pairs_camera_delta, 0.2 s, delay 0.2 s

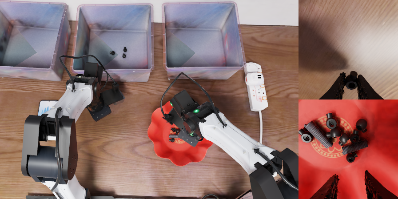R 152 115 866, 10 27 96, 56 -81 17, 31. L -179 47 920, 4 34 94, 53 79 -31, 14. Camera 914, 1 -35 -94

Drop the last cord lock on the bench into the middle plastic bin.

R: grip=+1 | L: position x=-1 y=-14 z=-23 rotation rx=+3.6 ry=-0.1 rz=+0.1 grip=-14
